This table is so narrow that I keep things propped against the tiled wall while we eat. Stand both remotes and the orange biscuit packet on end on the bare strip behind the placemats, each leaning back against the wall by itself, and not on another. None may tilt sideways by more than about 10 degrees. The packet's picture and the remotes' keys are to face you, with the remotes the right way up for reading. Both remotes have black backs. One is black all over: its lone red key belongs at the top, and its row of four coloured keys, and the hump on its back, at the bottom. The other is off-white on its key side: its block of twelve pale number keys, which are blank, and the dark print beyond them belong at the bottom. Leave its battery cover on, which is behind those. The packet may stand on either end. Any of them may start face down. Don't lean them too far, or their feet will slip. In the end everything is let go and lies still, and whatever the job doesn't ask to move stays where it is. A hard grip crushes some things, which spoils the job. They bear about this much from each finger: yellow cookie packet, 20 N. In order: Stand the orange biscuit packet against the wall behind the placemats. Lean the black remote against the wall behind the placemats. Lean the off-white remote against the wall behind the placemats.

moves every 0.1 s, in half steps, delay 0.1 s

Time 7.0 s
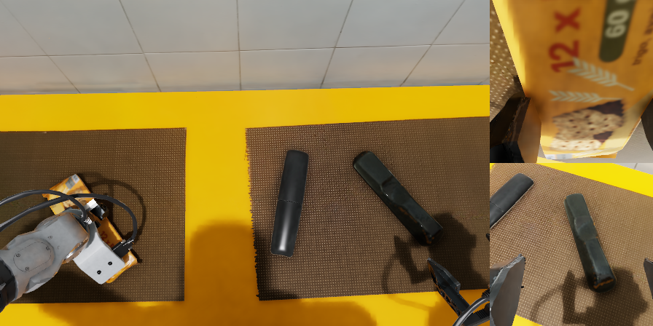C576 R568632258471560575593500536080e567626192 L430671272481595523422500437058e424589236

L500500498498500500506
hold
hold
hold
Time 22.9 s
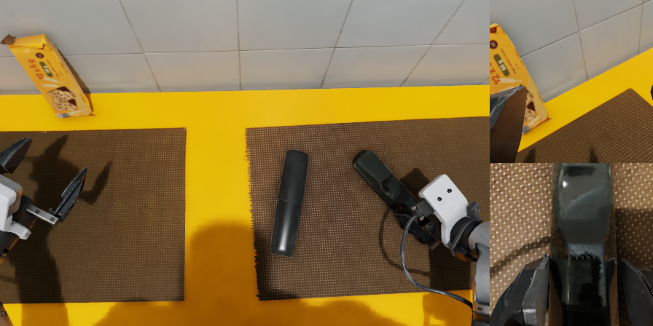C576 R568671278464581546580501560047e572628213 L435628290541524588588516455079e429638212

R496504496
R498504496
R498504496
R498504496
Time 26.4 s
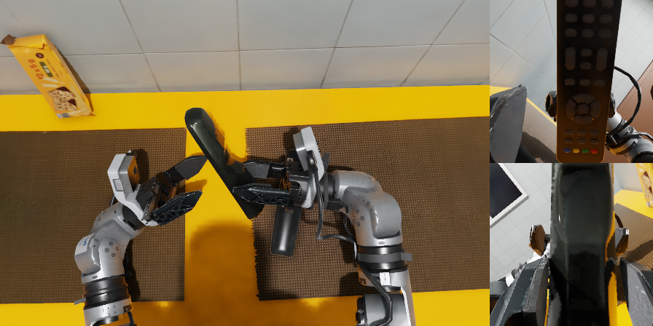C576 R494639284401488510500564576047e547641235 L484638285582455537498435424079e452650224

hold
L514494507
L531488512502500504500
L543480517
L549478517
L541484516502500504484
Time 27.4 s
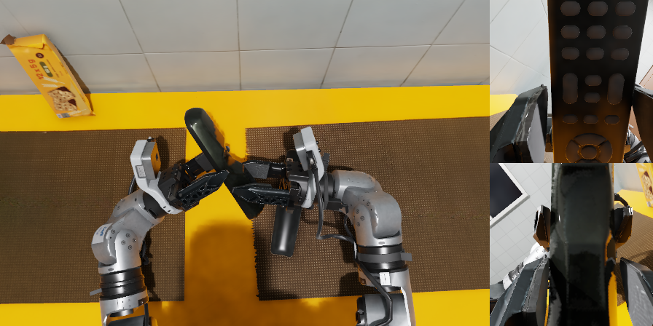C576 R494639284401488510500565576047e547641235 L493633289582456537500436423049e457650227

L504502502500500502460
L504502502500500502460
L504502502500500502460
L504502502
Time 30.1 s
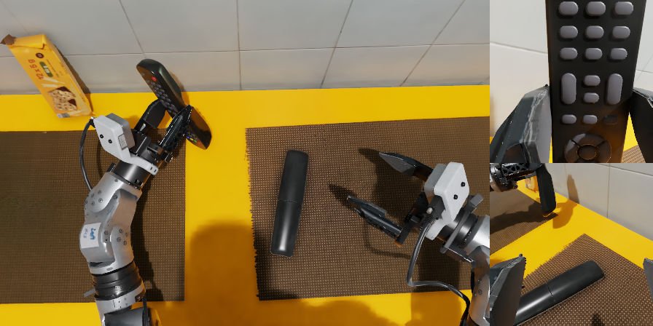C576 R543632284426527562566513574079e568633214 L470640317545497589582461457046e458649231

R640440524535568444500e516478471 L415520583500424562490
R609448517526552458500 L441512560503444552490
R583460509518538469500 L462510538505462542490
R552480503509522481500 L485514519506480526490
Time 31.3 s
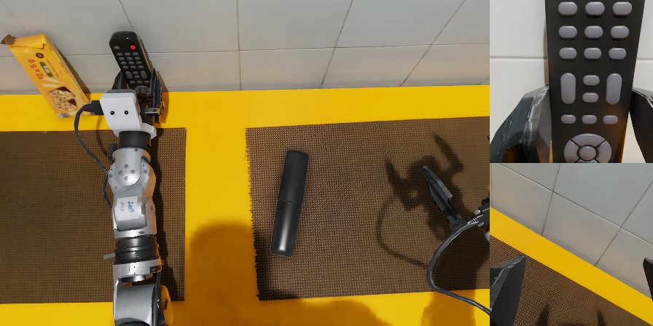C576 R566621288467528590588473540079e570630209 L455647332499502600600497501046e461646238

L502508502
L502508500
L502506500
L500506500
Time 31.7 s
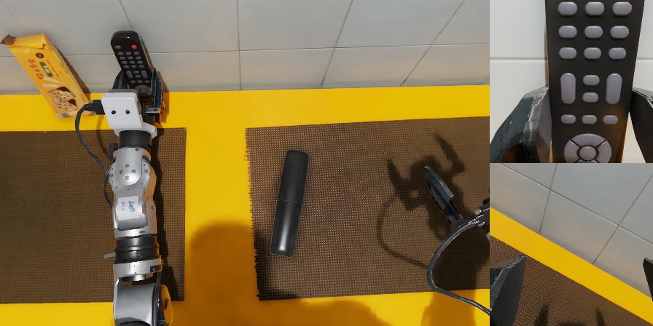C576 R567621288468528590588473540079e570630209 L455647332499502600600498501046e461646239

L500506500
L500506500
L500506498
L500504498
L500504500
L500504500
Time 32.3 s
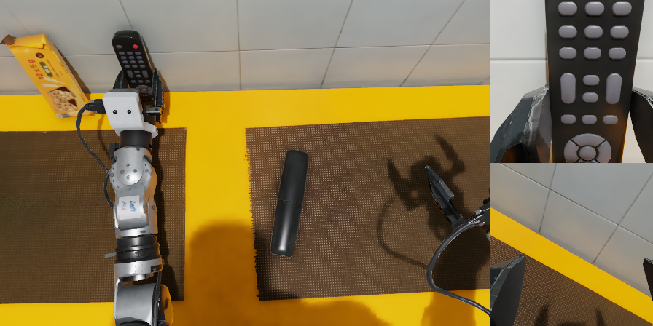C576 R567621288468528590588473540079e570630208 L455647332499502600600499502046e461646239

L500504498
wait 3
L500502500498500500515
L500504500498500500515
L500502500500500500512
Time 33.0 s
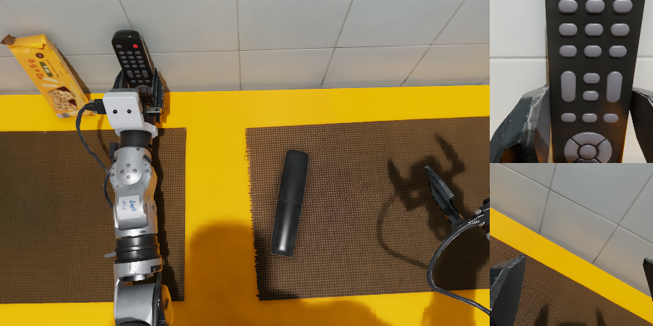C576 R567621288468528590588473539079e570630208 L455649332498505600600499502052e461646239

L502478504510502499500
L502476504508502500500
L500482504
L500486504
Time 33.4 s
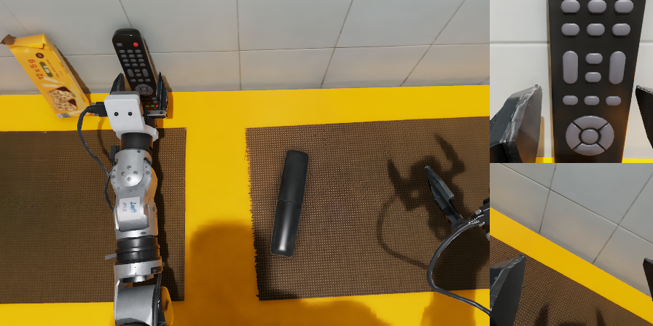C576 R567621288468528590588473540079e570630208 L455649331498505600600499502059e461646238

L500492496502500500521
L499498486502500500521
L504496462502502502511
L511498441
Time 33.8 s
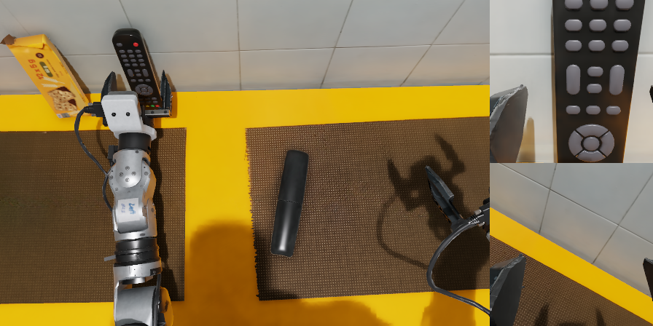C576 R567621288468528590588473540079e570630208 L455648330498503600600499502078e461647237

L539474446506516508500
L564450460511528513500
L601434480516544525500
L626432488518552533500
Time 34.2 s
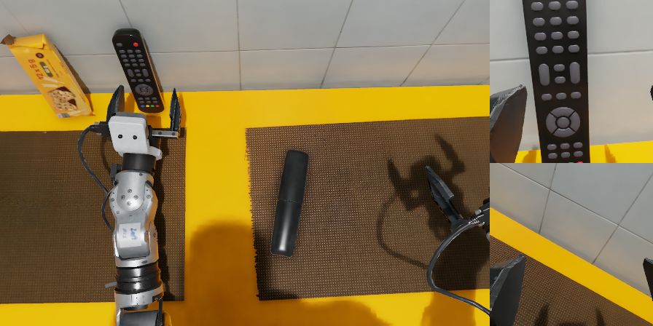C576 R567621288468528590588473540079e570630208 L462642322509499600599504491079e461649230

L643442483518560539500
L653450473517564543500
L652470455515564549500
L651484443515564553500
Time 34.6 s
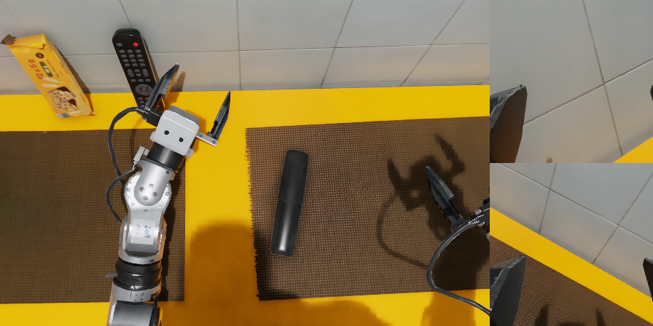C576 R567621288468528590588473540079e570630208 L487631319546494588585530458079e457648234

L642508431516564561500
L634522428518562567500
L612536435525556575500
L599540444533550578500
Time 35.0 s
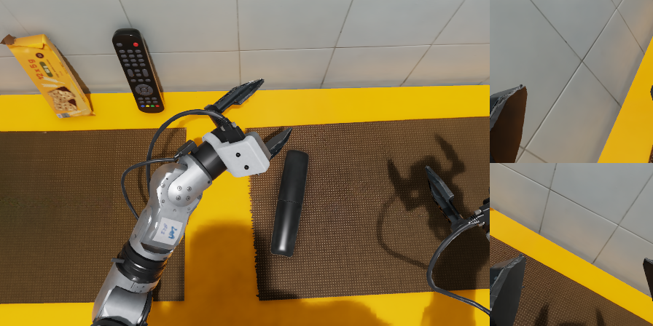C576 R567621288468528590588473540079e570630208 L513631307577509563544563436079e454644241

L586534463541544576500
L581524475548542573500
L576520469546546569500
L572520458542550570500
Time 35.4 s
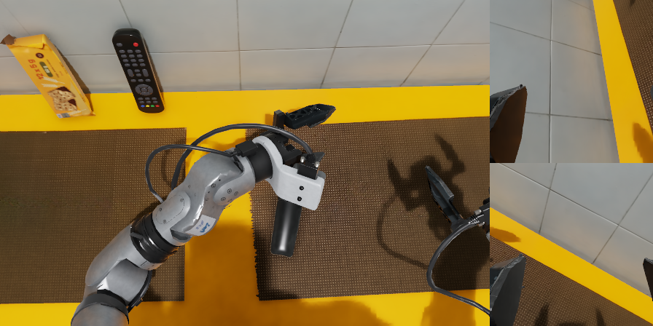C576 R567621288468528590588473540079e570630208 L530634299584533542490588453079e455635252

L548534439528554572500
L528548424519554575500
L491564422509548580500
L467566422505544584500
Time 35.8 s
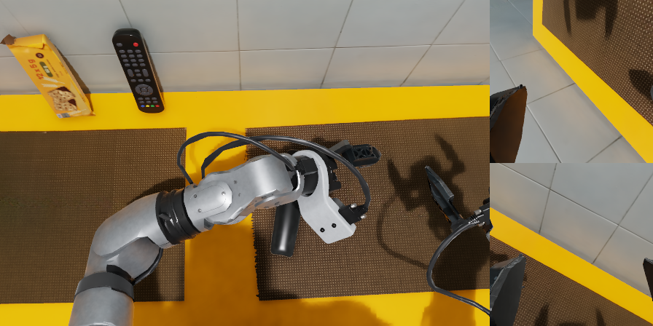C576 R567621288468528590588473540079e570630208 L538640286573564523438576484079e461624261

L438562432505540586500
L420554441505538588500
L409538457507532582500
L406524472509526576500
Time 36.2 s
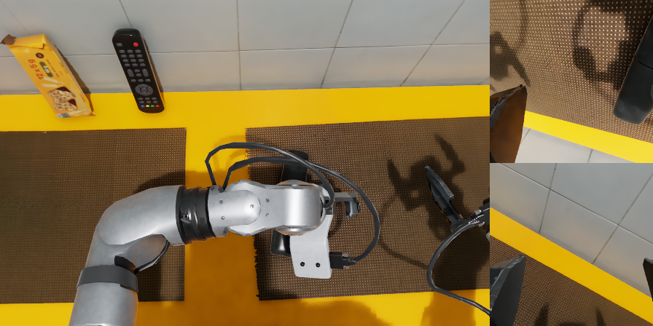C576 R567621288468528590588473540079e570630208 L527652274532594513405531509079e465616264

L433508484505516552500e505452510
L460500494502506530500e503452510
L484498497499498510500
L500498498496496500500
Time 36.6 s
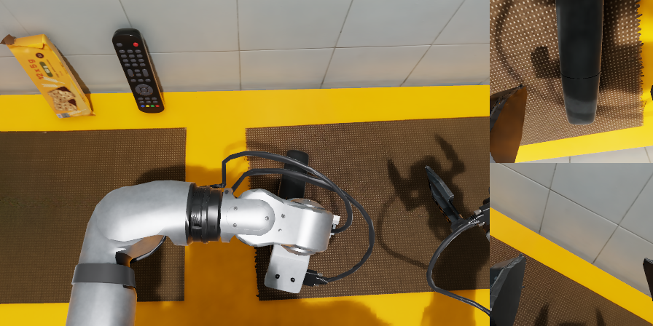C576 R567621288468528590588473540079e570630208 L515654271502599517403498523079e467609265

L508492502496494494500
L510490505498494494500
L510490505498494494500
L510490505498494494500
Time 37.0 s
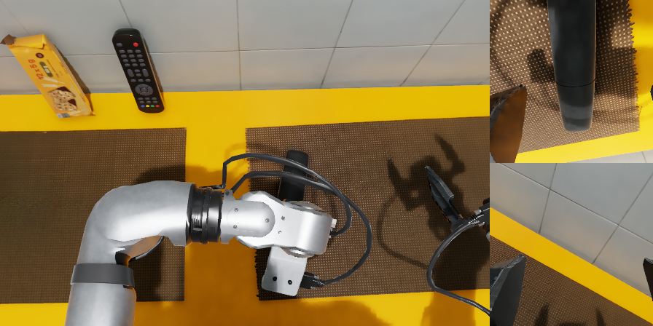C576 R567621288468528590588473540079e570630208 L514655270500599516403496523079e467608265

L510490503498496494500
L506492502498498494500
L504496502
hold
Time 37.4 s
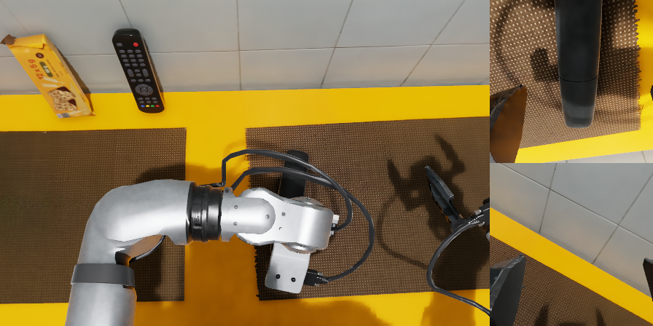C576 R567621288468528590588473540079e570630208 L515654271502599515402499521079e467608265

hold
hold
hold
L502514502500498500500
L502528506
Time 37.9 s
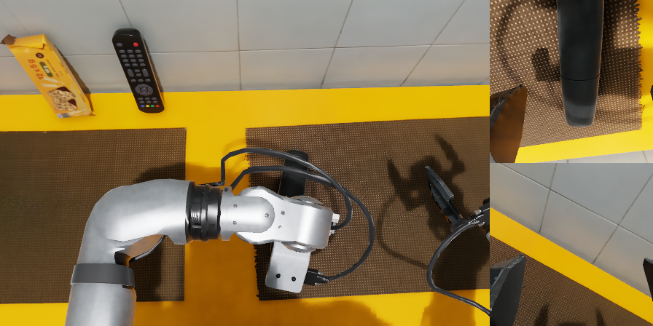C576 R567621288468528590588473540079e570630208 L516654271503599514402500521079e467608265

L505548510502496502500
L503558516504494504500e516502499
L503562516504496504500e516500499
L497562516504496504500
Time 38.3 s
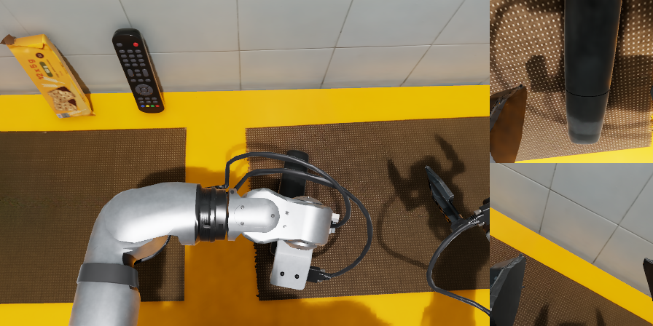C576 R567621288468528590588473540079e570630208 L517661272503599514402501518079e468611265

L497556510
L495548512
L497534512504500502483
L496524508502502504483
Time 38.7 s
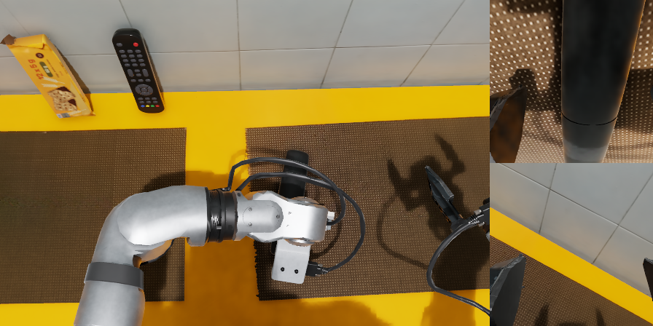C576 R567621288468528590588473540079e570630208 L517670273503599514401500516076e470612264

L496512504502502504460
L494508504502502502460
L496506502502502502460
L496504502502502502460
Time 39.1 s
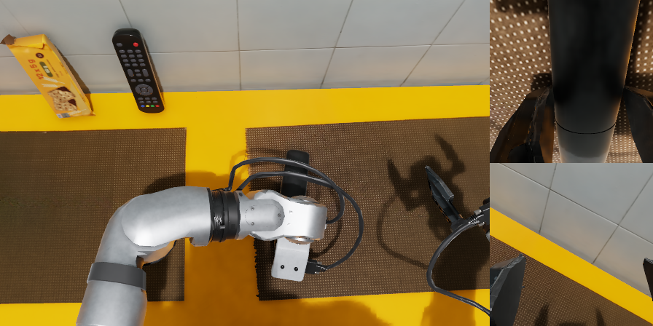C576 R567621288468528590588473540079e570630208 L518672274502599514401500516043e471613264

L494506502502502502460
L494506500502502502460
L494504500
L494504500
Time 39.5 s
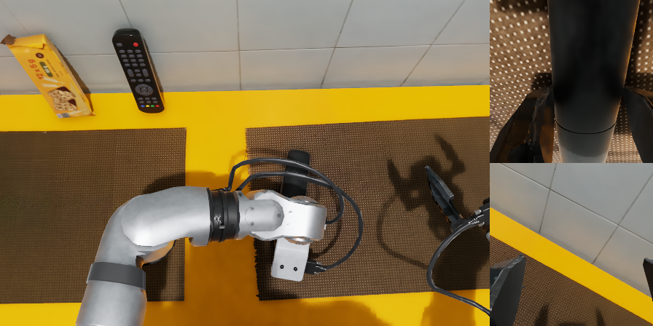C576 R567621288468528590588473540079e570630208 L518672274503599514401500517043e471613264

L494504500
L496504500
L496504500
L496504500
L496504500
L496504500
R500500500500498498500 L496498500
R498502500500496496500 L496490500
R494506502499488486500 L506466496494494494490
R492510502497484478500 L518444493487488485490
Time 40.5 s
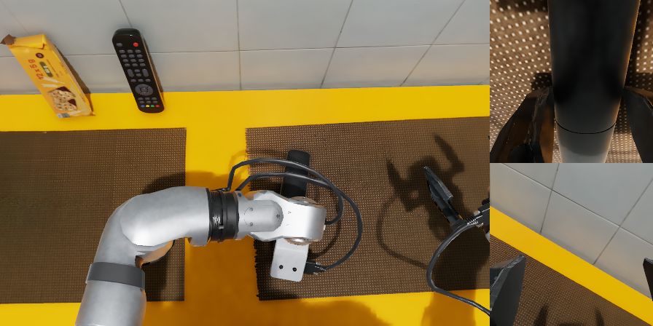C576 R566621288467529590587472541079e570630208 L517671274502599515401500517043e470613264

R482516505498472466500 L547420489474476462490
R472522508498464460500 L567408486463466444490
R463526510501456458500 L572396494454458431490
R457524513504452460500 L570388502449456425490
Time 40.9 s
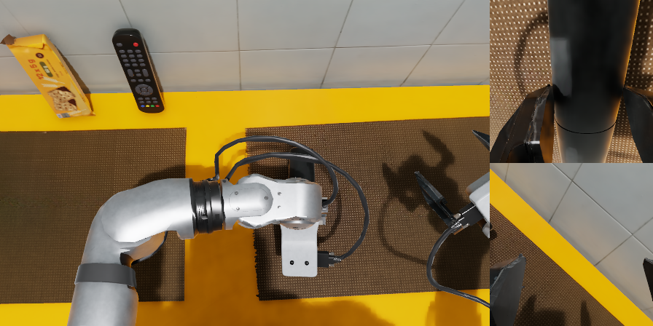C576 R563624289458538583571457556079e573627210 L523661273521598501402521500043e466611265

R451522511508448473500 L553384519445454425490
R448524509511446485500 L542382528443454425490
R450526501512448505500 L535390546439458425490
R450526495513452517500 L537396554437464426490
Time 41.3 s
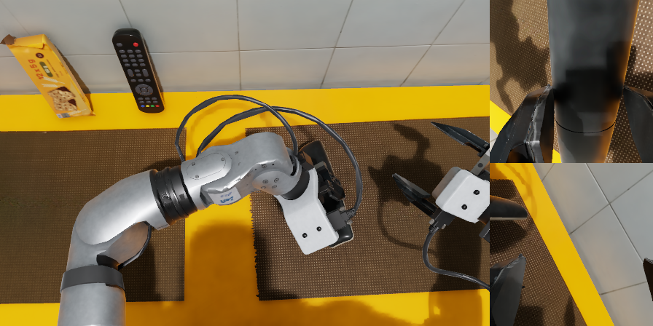C576 R554628291440541569544445571079e573626215 L530645276560578484424551460043e460615264

R457520491513462523500 L538404562444470427490
R463512490514468525500 L536408562448474429490
R475504491509480519500 L525430547465482446490
R484498495507488514500 L512448533478486463490
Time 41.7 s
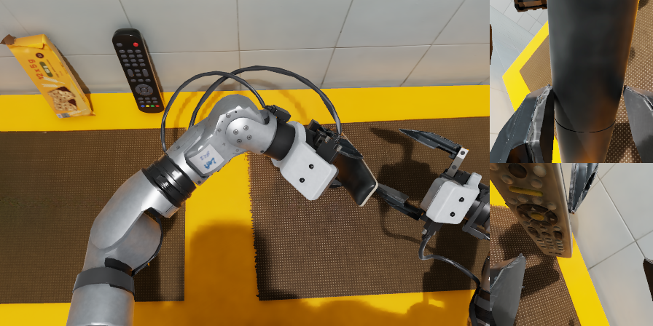C576 R547633289422528556534445576079e570631220 L536633286588542477455555430043e462619263

R492494498504492506500e506492502 L505466514491494481490
R494492500504496504500e508490502 L506472502497500488490
R496488502504498504500 L506476498502502492490
R496488500504498504500 L506478496502502492490
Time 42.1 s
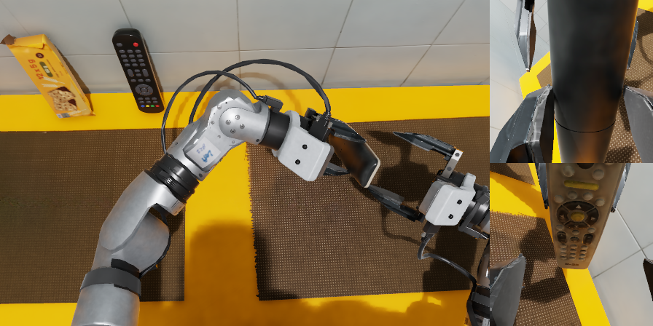C576 R546634289419526553533445576079e569631221 L537631289592533480464554424043e464620262

R496490500 L506476496502502492490
R496492500 L506476496502502492490
R498494502 L506482498502502494490
R500496502 L504488498
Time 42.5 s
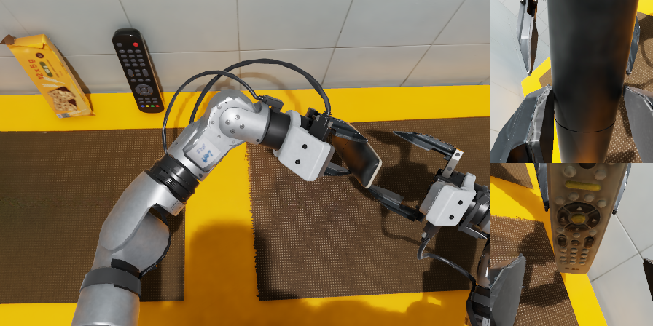C576 R546633289419524553533444576079e569631221 L537629289593531479465554424043e464620263

L502492500
L500496500
hold
hold
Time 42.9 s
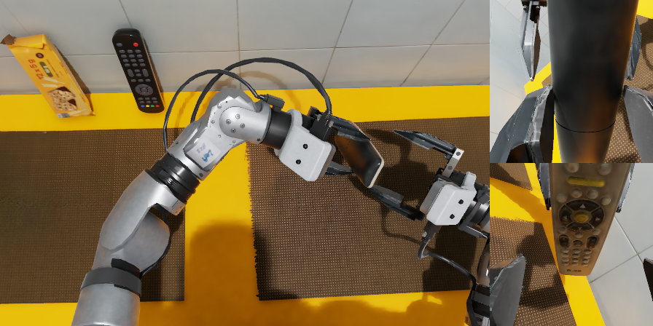C576 R545633289419524553533444576079e569631221 L538628289593529479465555424043e465619263

hold
R485504509500500502500
R469510516500498506500
R454516527
R448520529
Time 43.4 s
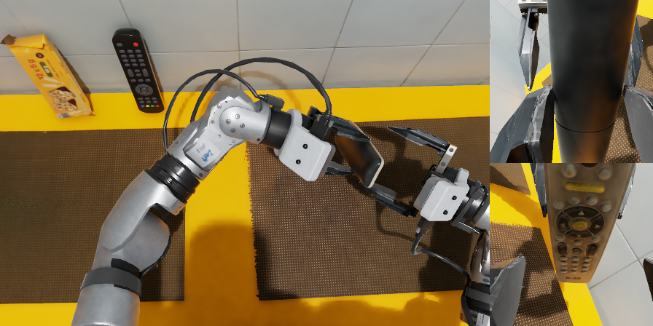C576 R542633291418521553534444576079e568631223 L538628289593529479465556424043e465619263

R459518524498500500483
R471512516498500498483
R485508509498500498460
R492506504500500498460
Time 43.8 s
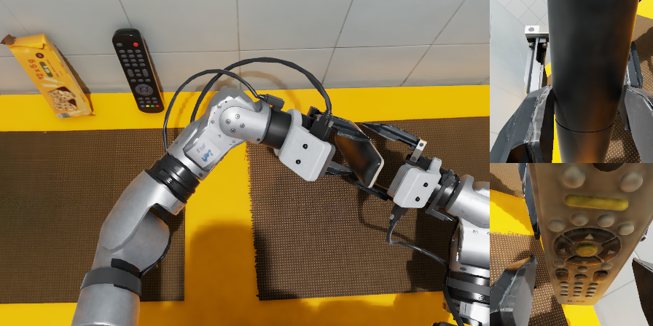C576 R536635295417521552534445576057e566633226 L538628289593529479465556424043e464619263

R494502502500500500460
R494502500500500500460
R496502500500500500460
R496502500500500500460
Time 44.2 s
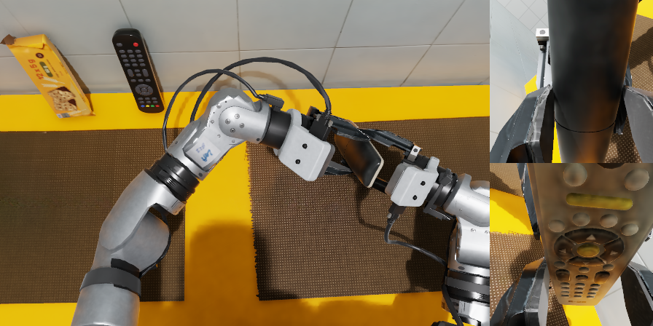C576 R536636295417521552534445576045e566633226 L537628289593530479465556424043e464619263

R496502500
hold
hold
hold
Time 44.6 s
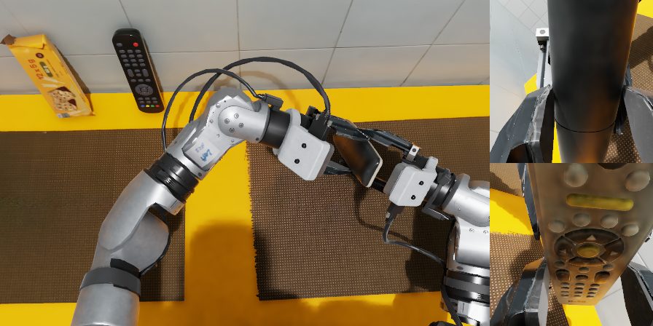C576 R536636295418521552534445576045e566633226 L537628289593530479465555424043e464619263

hold
L502498500500500500515
L502498500500500500515
L502500500500500500512
R502496500 L498504498
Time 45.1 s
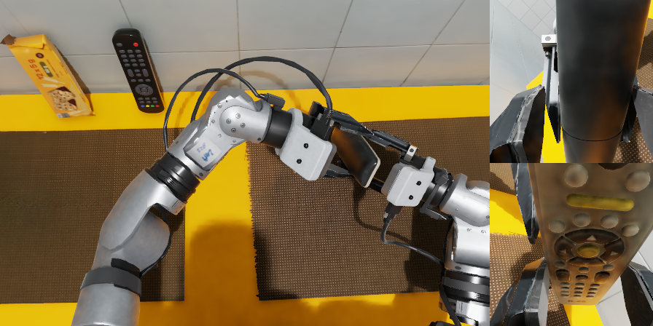C576 R535636295417521552534445577045e566634226 L538627289593529479466556425055e465619263

R504496500 L496504500
R504498500 L496504500
R504498502 L496504502
R504498502 L490502503498500502524
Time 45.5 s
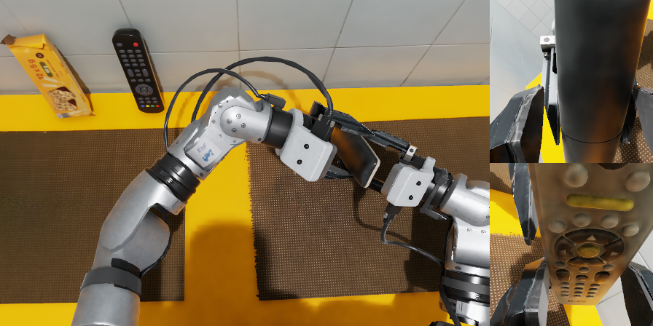C576 R535636295417522552534445577045e566634226 L538627289593529479465556425056e464619263

L484498505498500500524
R504500504498504502490 L461488510500500500513
R506502508494506504490 L441480514
R522510533477526511490 L431476512
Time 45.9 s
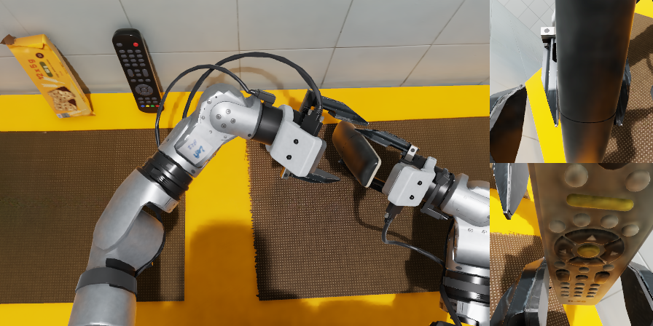C576 R535636295418522552535446577045e566633226 L533627290593530479465555424079e462619263

R535518554463544518490 L434476510
R549526585449564523490 L456482505
R556530607445576523490 L476488501
R565530622447588523490 L490496499
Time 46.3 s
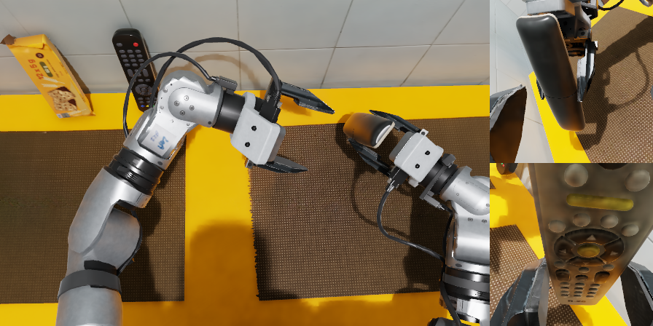C576 R542639306433527569561468572045e565633229 L523623292593530479465555425079e456618263

R572532626449594519490 L496498500
R575542608449596515490
R575552586447594513490
R555562547450574507490
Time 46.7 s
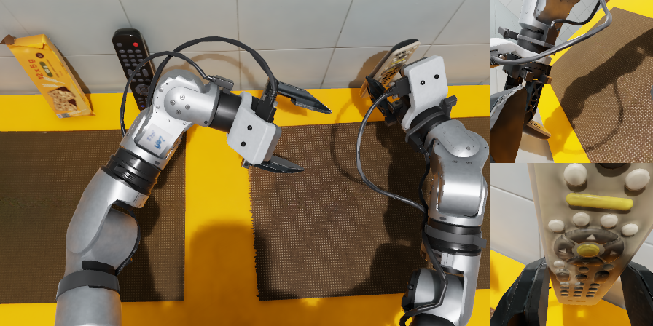C576 R553641328473542586594495532045e559629244 L522623292593530478465555425079e455617263

R539562522456556503490
R520554503474530498490
R508540502488514495490
R500522504498502494490
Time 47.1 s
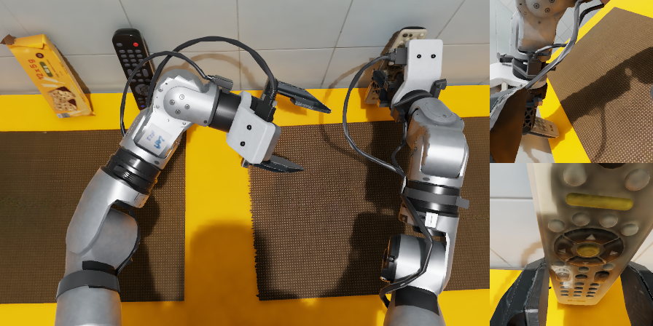C576 R560652332496561579600503502045e552624253 L522623292593530479465556425079e455617263

R498514506
R496512502
R496514500498498494490
R494514498496498494490
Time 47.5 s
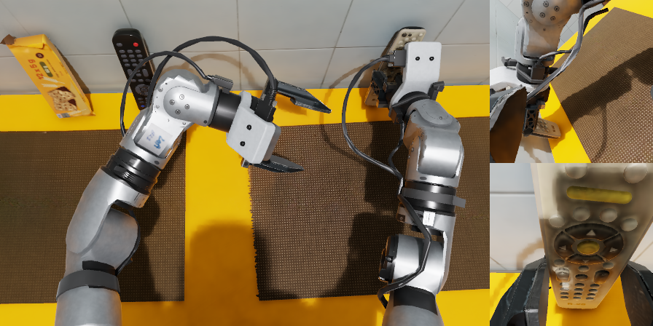C576 R560653333497560580600503501045e551624253 L522623292593530479465556425079e455618263

R494512496496500494490
R496512496494500494490
R494512496494498494490
R494512494494498494490
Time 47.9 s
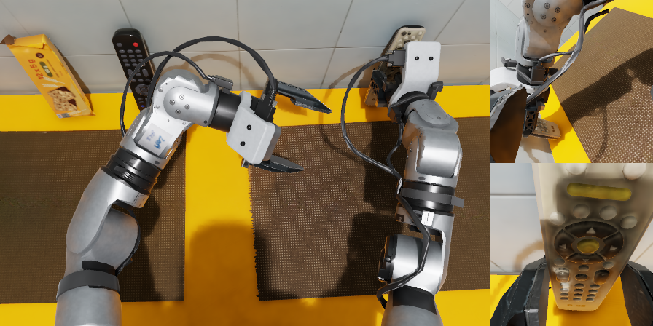C576 R560653334498559581600503500045e551624253 L522623292593530479465556425079e455618263

R496512494494498496490
R496510496
R498510496
R498510494
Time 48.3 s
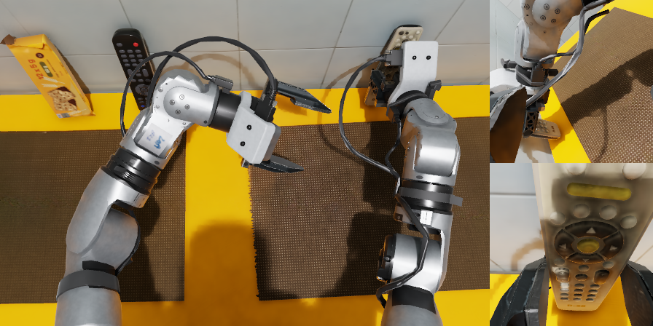C576 R560654334499560580600501501045e551624253 L522623292593530479465556425079e455618263

R500508496
R500508496
R500506496498500500490
R500500498500502500490
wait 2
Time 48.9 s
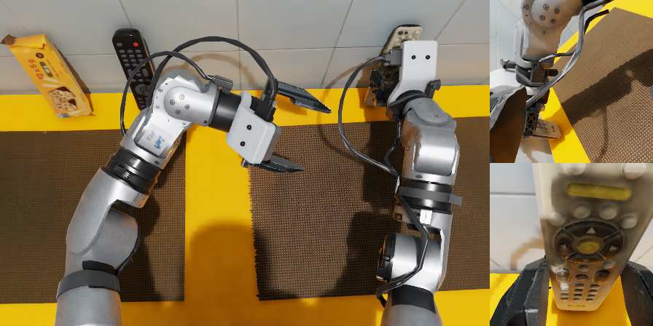C576 R560654334499560580600500501045e551624253 L522623292593530478465556425079e455618263

R500502500500500502515
R500502500500500502515
R500502500500500502512
R501478512508498500500
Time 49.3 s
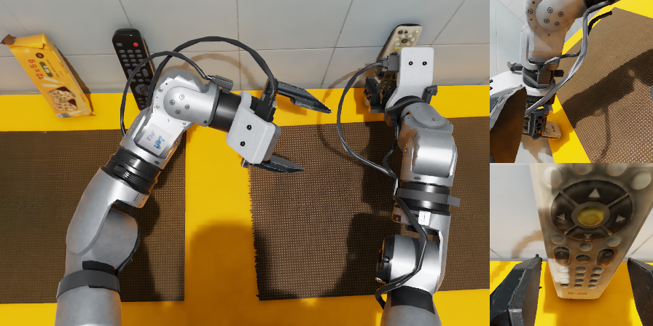C576 R560657331499564577600501500058e551625253 L522623292593530478465556425079e455618263

R501472514510498499500
R499478510508498500500
R498484508
R500484500504500500522
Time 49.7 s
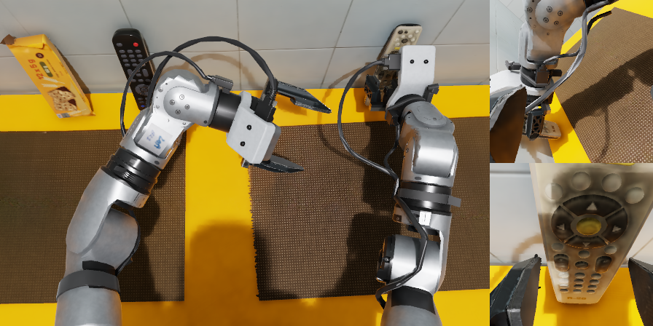C576 R560655332499562579600501501058e551625253 L522623292593530478465556425079e455618263

R501486490502500500522
R502470464500502500511
R502464440
R499448424
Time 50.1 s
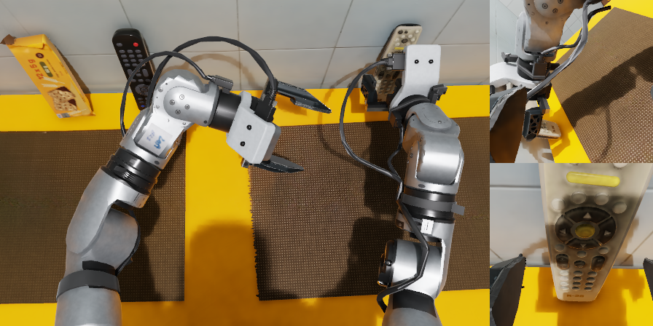C576 R560651330499560580600500501079e552627251 L522623292593530478465556425079e455618263

R497442420
R498460436
R499480454
R501498476
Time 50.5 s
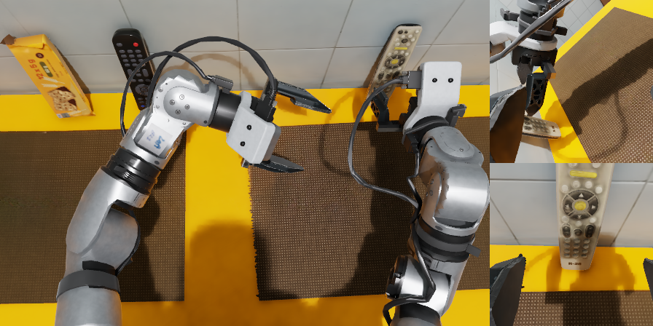C576 R560641319499559581600501501079e555630246 L522623292593530478465556425079e455618263

R503506486
R504512492
R504512494
R504512494
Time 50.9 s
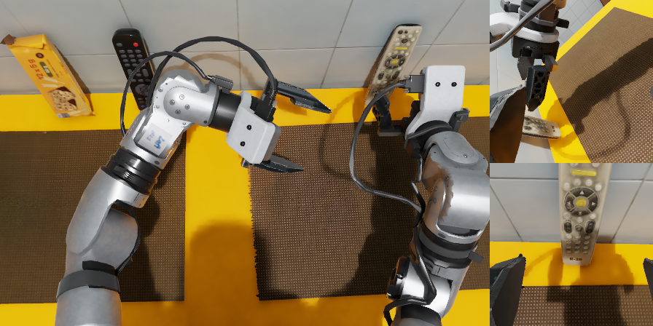C576 R560640317499559581600501501079e555630246 L522623292593530478465556425079e455618263

R504512494
R504510494
R502508496
R502504498
hold
